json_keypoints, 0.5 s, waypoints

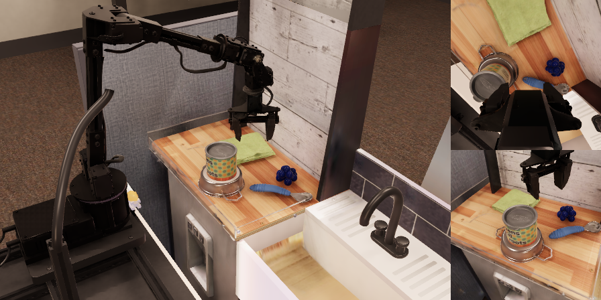R 316 -13 123, 3 0 -100, 86 -51 3, 50. Camera -156 -729 630, 42 73 -54, 87 -50 0
{"arm": {"points": [312.6, -13.1, 242.5, 286.4, 4.8, 121.6, 346.4, -30.6, 123.4]}}

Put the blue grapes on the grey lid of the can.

{"arm": {"points": [382.7, -46.3, 177.6, 355.1, -22.9, 57.9, 407.6, -69.7, 57.3]}}
